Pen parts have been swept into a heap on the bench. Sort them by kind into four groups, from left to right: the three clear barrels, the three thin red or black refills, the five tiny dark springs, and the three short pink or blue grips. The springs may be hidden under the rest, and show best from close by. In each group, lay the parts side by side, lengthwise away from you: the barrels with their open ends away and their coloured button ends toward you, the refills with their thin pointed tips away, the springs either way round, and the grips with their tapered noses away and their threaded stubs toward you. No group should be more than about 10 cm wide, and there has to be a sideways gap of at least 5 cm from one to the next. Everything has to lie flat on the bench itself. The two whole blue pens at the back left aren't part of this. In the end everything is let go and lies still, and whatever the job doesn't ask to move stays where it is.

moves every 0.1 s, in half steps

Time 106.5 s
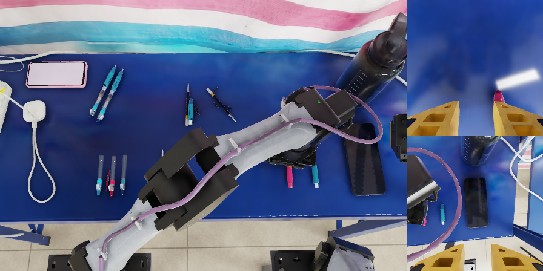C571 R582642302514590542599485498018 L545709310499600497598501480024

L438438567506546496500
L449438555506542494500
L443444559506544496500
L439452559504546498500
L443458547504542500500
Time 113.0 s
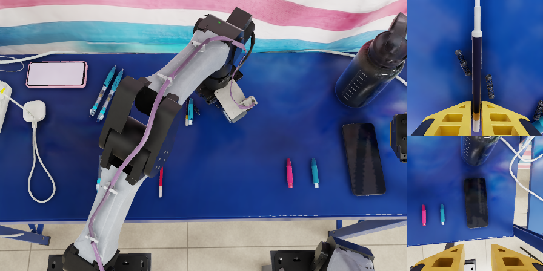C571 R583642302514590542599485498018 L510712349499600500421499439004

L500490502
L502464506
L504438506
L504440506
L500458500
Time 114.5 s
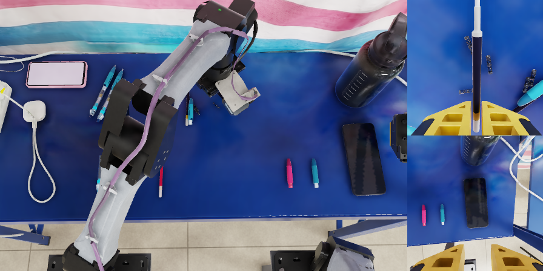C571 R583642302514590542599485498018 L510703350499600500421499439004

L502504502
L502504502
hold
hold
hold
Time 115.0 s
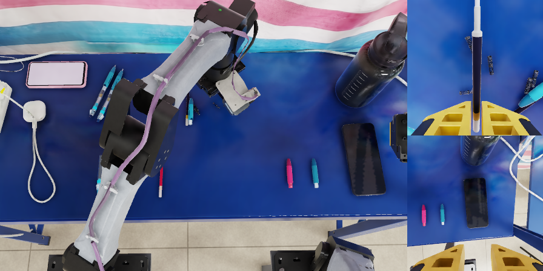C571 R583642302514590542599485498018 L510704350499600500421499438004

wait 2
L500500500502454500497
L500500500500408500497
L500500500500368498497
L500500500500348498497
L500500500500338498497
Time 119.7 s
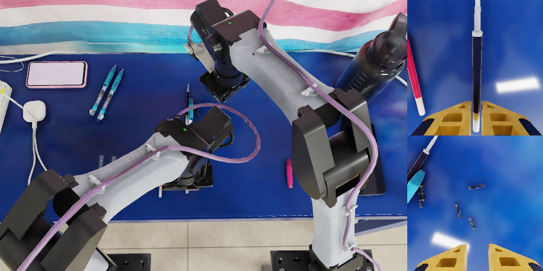C571 R515697344501600509575493566014 L495707296500600500600500502004

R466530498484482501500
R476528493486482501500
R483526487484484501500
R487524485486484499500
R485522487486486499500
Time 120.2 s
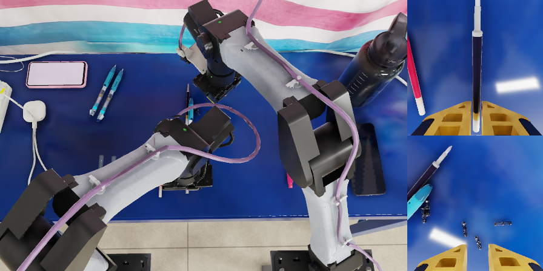C571 R512702346500600505570497572014 L495707296501600500600499502004

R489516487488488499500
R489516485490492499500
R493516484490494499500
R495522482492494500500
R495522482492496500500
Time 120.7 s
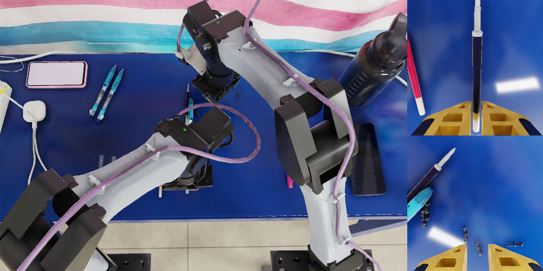C571 R511704346499600504568497573014 L495707296501600500600499502004

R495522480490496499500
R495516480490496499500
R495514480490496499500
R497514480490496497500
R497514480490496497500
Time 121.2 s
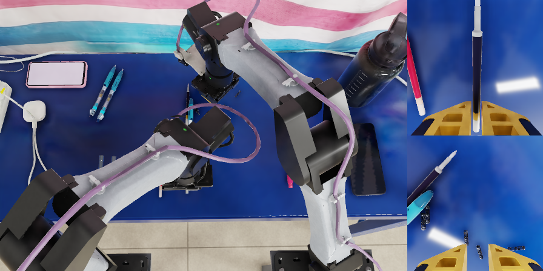C571 R511704346498600504568498574014 L495707296501600500600499502004

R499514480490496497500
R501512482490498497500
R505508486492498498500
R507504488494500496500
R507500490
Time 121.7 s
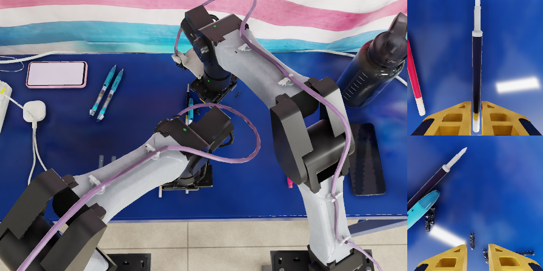C571 R510706345498600502566500575014 L495707296501600500600499502004

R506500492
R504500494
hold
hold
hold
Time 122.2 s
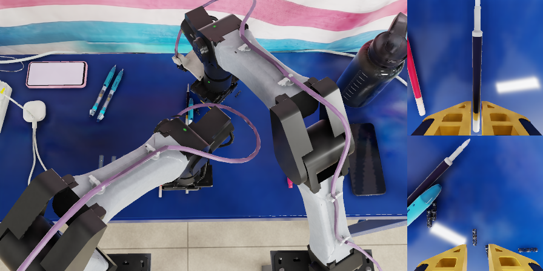C571 R510706344499600500566501575014 L495707296501600500600499502004

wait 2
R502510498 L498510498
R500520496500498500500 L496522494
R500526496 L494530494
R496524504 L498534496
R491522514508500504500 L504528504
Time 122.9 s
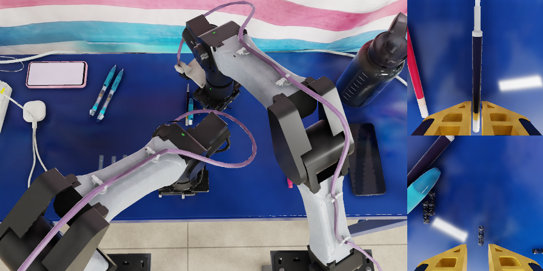C571 R512710340502600496566502575014 L492710294499600498600501502004

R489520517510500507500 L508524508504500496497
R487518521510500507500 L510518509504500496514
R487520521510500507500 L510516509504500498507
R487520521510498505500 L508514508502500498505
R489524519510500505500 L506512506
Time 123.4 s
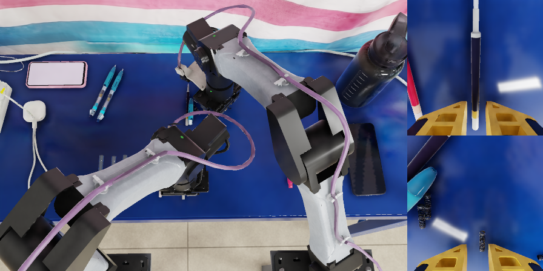C571 R512711340502600496566502575014 L493711294500600500600500502011

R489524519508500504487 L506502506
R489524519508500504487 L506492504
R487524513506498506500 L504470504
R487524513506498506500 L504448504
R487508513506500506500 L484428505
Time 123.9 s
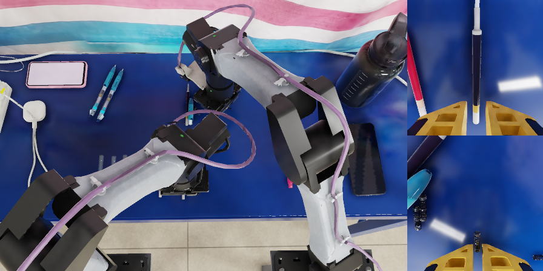C571 R513711341503600497566500575003 L493708295500600500600500502011

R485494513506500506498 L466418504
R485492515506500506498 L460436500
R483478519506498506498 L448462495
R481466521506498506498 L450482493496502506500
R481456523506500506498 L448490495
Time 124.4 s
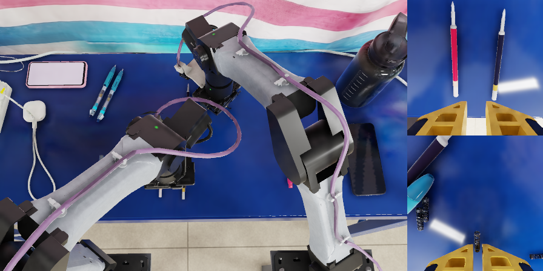C571 R512710342502600498566500575003 L486699296502600501600498503011

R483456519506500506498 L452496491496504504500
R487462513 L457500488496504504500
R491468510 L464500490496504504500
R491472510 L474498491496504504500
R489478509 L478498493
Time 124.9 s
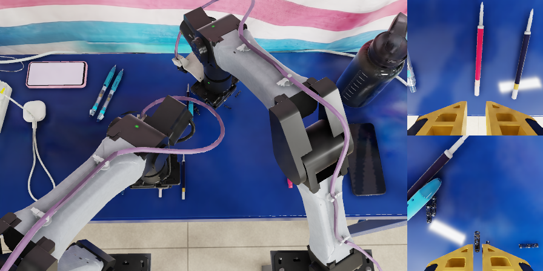C571 R511706343502600499566500575003 L479699296501600501600499502011

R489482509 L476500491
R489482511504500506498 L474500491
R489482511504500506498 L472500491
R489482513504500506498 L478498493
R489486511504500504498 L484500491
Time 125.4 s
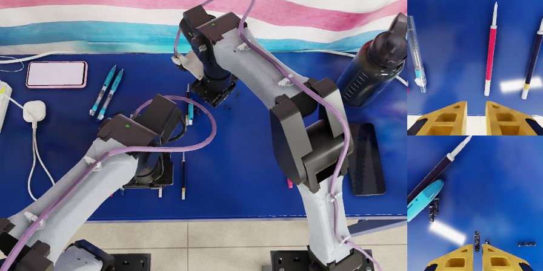C571 R510704344501600500566500575003 L476699296501600501600499502011

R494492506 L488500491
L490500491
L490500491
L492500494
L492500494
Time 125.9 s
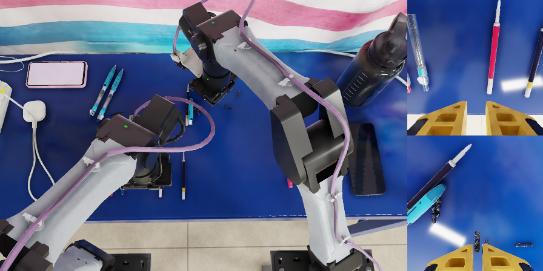C571 R510704344500600500566500575003 L476699295500600500600500501011

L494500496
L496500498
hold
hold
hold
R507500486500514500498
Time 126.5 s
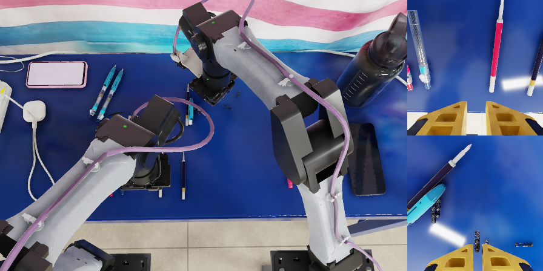C571 R510704344500600500566500575003 L475699294500600499600500502011

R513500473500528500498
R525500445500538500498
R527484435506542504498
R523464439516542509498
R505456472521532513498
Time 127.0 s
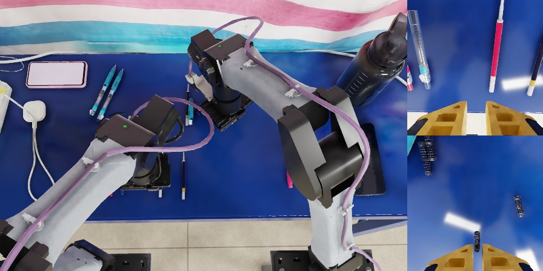C571 R517707328505600492579501562003 L475699294500600499600500502011

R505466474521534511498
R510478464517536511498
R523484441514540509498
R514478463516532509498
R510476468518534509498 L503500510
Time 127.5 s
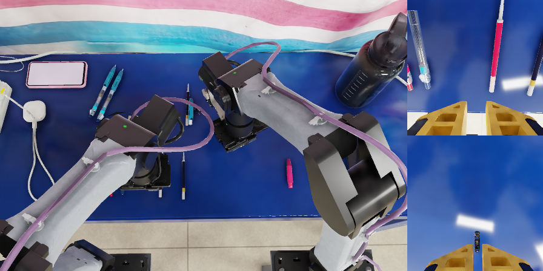C571 R522706317504600493589500546003 L475699294500600499600500502011

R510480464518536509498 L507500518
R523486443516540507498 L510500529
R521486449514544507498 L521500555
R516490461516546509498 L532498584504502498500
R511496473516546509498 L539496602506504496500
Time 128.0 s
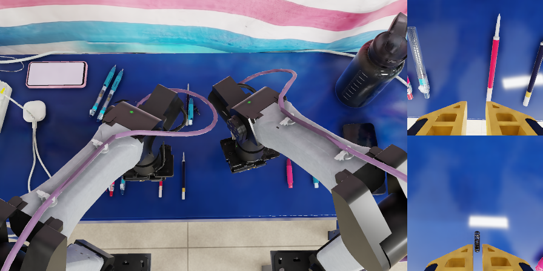C571 R527705304503600494596498526003 L476700300499600496600502502011

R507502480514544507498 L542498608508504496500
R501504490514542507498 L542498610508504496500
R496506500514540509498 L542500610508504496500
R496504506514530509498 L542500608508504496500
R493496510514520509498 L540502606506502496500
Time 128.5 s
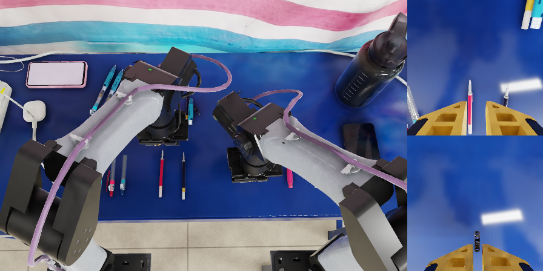C571 R529708299503600494600497506003 L483700319500600498600500501011

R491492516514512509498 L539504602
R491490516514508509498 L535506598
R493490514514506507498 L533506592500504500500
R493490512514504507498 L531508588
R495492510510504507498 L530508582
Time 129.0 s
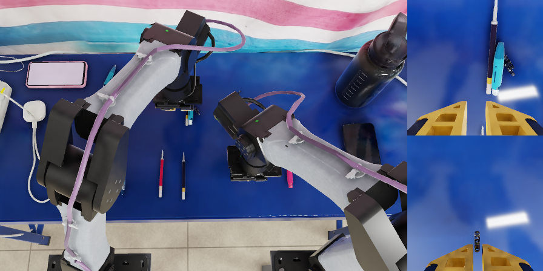C571 R528707300500600498600500503003 L490699338501600502600499500011

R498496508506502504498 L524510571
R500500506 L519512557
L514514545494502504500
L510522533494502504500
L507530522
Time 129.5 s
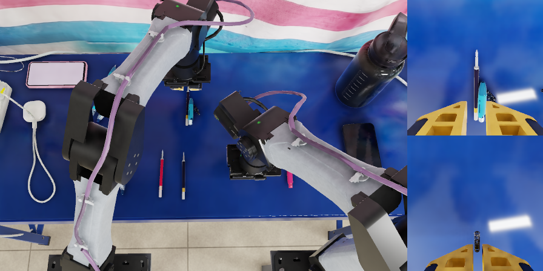C571 R527706301499600500600501502003 L494700349501600502600499499011

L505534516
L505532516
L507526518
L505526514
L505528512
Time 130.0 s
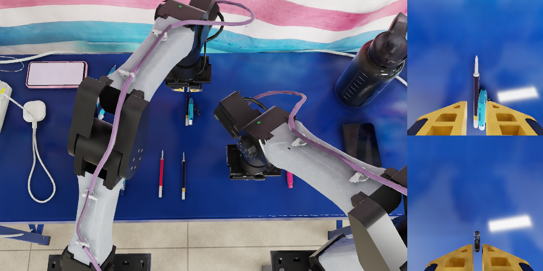C571 R527706301499600500600501502003 L494702349500600500600500499011

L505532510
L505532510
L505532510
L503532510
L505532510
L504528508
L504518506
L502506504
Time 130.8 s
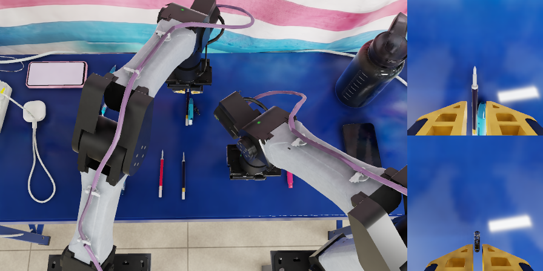C571 R527706301499600500600501502003 L494707350500600499600500499011

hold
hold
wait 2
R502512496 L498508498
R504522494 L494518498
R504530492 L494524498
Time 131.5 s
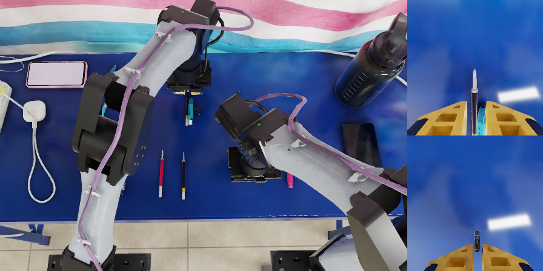C571 R529708299500600499600500502003 L494709350500600499600500498011

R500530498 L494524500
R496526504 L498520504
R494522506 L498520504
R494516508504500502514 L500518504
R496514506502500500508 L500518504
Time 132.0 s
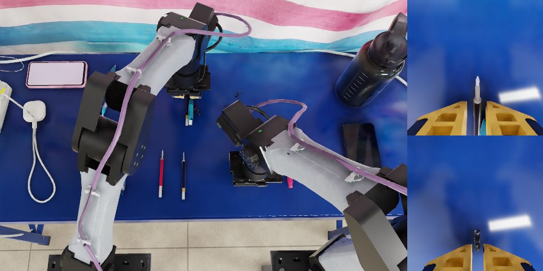C571 R529711299499600500600501502009 L494712349500600499600500498011

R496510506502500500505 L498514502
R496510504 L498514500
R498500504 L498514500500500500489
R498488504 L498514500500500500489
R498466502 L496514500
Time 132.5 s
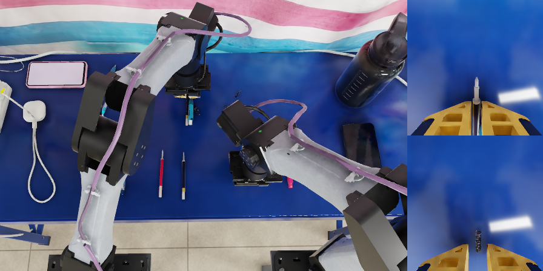C571 R529711299498600500600502502011 L494712350500600499600500498004

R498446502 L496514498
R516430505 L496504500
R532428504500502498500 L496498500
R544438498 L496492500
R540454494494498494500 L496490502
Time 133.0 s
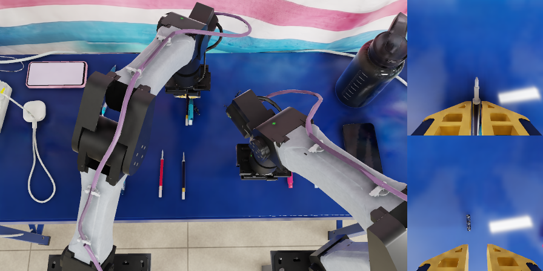C571 R532703300498600501600502500011 L494712350500600499600500498004

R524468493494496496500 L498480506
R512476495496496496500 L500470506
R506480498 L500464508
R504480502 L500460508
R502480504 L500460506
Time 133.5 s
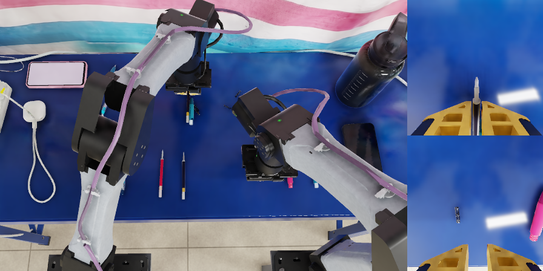C571 R534702299500600499600500502011 L494710351501600501600499498004

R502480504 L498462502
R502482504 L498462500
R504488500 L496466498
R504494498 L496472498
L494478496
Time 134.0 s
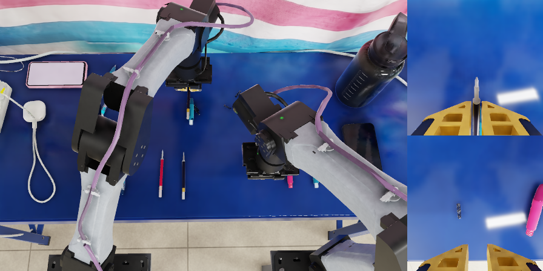C571 R534699299500600499600501502011 L494706352501600501600499498004

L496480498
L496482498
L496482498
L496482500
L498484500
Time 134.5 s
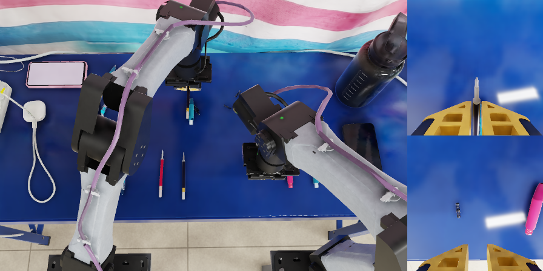C571 R535699299500600499600500502011 L494705352501600500600499498004

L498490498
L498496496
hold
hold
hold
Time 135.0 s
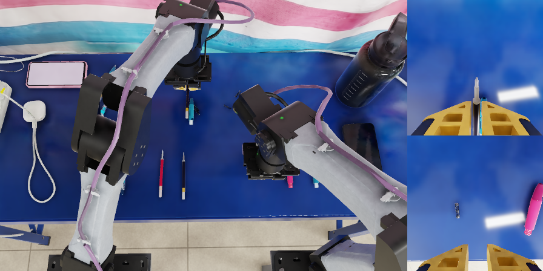C571 R535699299500600499600500502011 L494704351500600499600500498004

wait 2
L499494486
L498488470
L493490440
L494480424506498498497
L502466422514496495497
L513464451518496493497
